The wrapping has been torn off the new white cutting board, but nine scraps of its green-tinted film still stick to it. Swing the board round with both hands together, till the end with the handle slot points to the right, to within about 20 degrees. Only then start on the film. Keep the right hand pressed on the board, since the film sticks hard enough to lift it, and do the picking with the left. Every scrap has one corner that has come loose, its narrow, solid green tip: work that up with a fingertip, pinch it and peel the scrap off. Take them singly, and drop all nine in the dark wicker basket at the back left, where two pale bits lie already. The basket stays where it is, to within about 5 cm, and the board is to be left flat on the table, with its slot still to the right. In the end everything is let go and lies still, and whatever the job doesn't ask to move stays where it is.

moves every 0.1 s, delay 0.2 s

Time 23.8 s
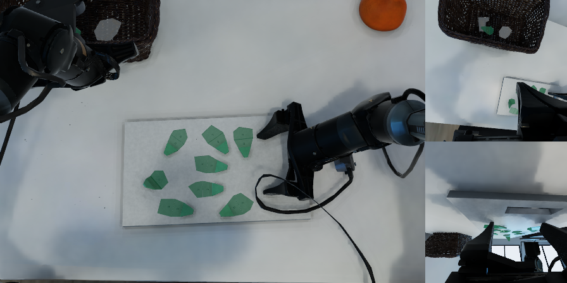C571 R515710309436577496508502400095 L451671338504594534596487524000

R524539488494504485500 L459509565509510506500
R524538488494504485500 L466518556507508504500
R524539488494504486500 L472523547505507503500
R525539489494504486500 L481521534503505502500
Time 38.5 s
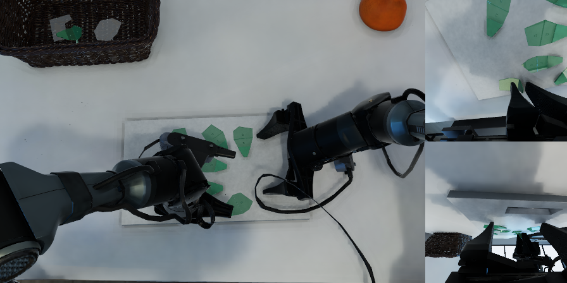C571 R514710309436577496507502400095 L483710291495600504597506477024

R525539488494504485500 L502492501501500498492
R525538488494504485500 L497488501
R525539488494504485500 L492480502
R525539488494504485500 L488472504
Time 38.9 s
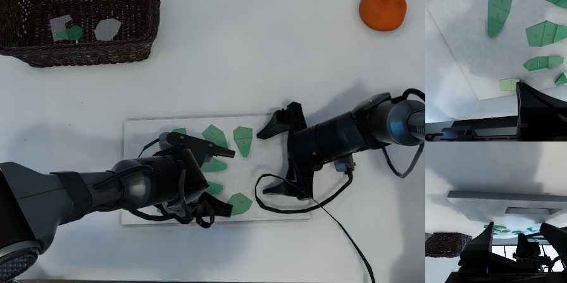C571 R514710309436577496507502400095 L483710291495600504597506477002

R525538488494504485500 L489463504
R525539488494504485500 L495459504
R525539488494504485500 L491448518505496497500
R525539488494504485500 L482444532509493497500
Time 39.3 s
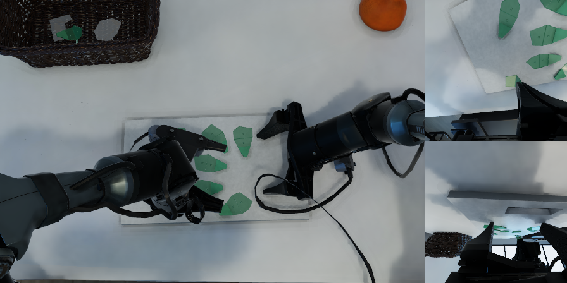C571 R514710309436577497507502400095 L479703292494600504597507477002

R525539488494504485500 L472444544512490497500
R525538488494504485500 L467446551514490497500
R525539488494504485500 L463452556515490497500
R525539488494504485500 L462455558515490496500
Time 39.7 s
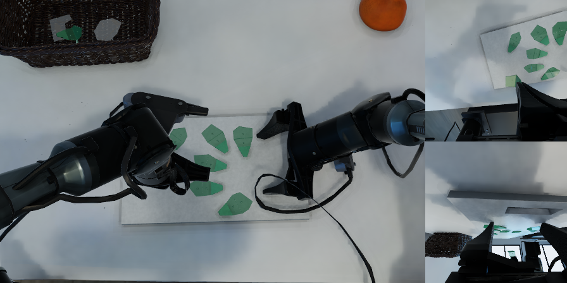C571 R514710309436577497507502400095 L474687302497599513599505486002

R525539488494504485500 L460463560515489496500
R525539488494504485500 L459468562514488495500
R525539488494504485500 L457476564513488495500
R525538488494504485500 L458482568513489494500
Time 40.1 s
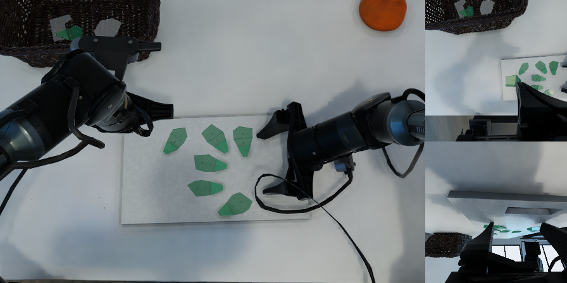C571 R514710309436577497507502400095 L462675321498596527600502501002

R525538488494504485500 L459490568511489493500
R525539488494504485500 L460493568510488492500
R525539488494504485500 L461501567509488492500
R525539488494504485500 L461508566509489493500
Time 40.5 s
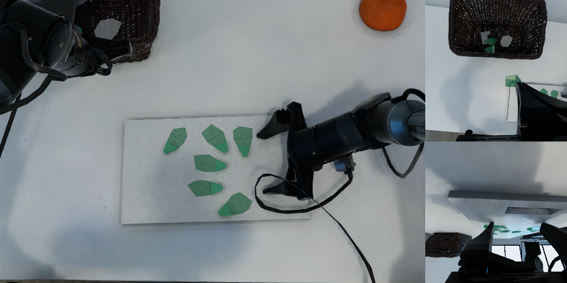C571 R514710309436577497507502400095 L447672343499593537599495515002

R525538488494504485500 L467516557507490494500
R525539488494504485500 L472520549505492494500
R525539488494504485500 L480516536504494495500
R525538488494504485500 L486511528503496497500
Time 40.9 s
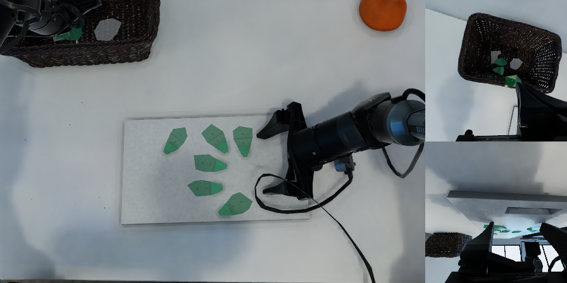C571 R514710309436577497507502400095 L435677363500591542595487528002

R525539488494504485500 L493502518503498498500
R525539488494504485500 L497495512504499499500
R525539488494504485500 L499492508504500499500
R525539488494504485500 L499491507504500499500
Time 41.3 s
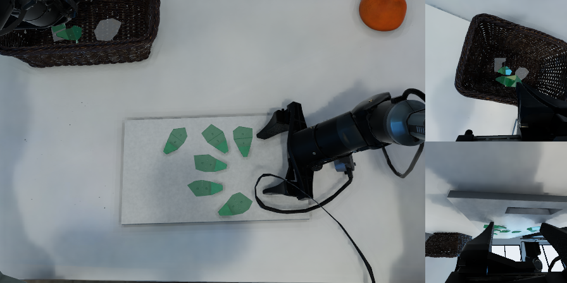C571 R514710309436577497507502400095 L431684370500591542593485532002

R525538488494504485500 L500492506503500499500
R525538488494504485500 L500492505
R525539488494504485500 L499493505
R525539488494504485500 L499494504
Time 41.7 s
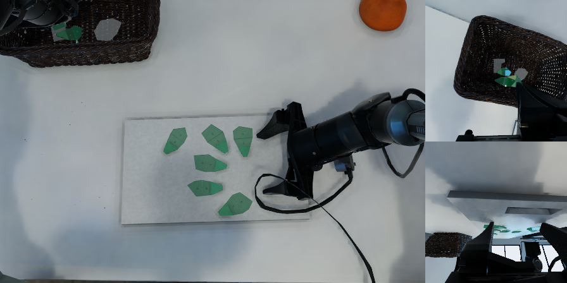C571 R514710309436577497507502400095 L431683370501590543593484532002

R525538488494504485500 L499496502
R525538488494504485500 L500497501
R525539488494504485500
R525539488494504485500
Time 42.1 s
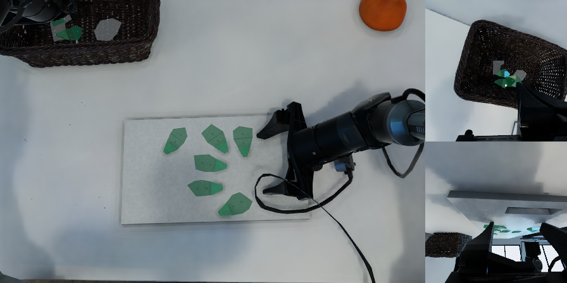C571 R514710309436577497507502400095 L431682372501589545593483532002

R525539488494504485500
R525538488494504485500
R525538488494504485500 L508499492499498499540
R525539488494504485500 L515499484497495498540
R525539488494504485500 L531500465493490495540
R525539488494504485500 L546503449489486493521
R525538488494504485500 L553508439486483493508
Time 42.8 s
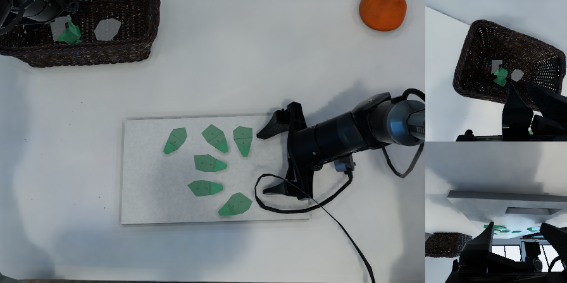C571 R514710309436577497507502400095 L434680370502589545591480535040

R525538488494504485500 L554512436485482494500
R525539488494504485500 L552519436484482495500
R525539488494504485500 L550525436483481496500
R525539488494504485500 L548529437483481497500
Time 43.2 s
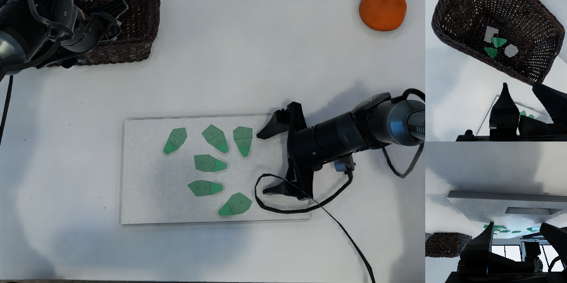C571 R514710309436577497507502400095 L451681352503594534582478553054

R525539488494504485500 L547531438483481498500
R525538488494504485500 L544538441484482498500
R525539488494504485500 L541544443484483499500
R525539488494504485500 L527551458487488500500
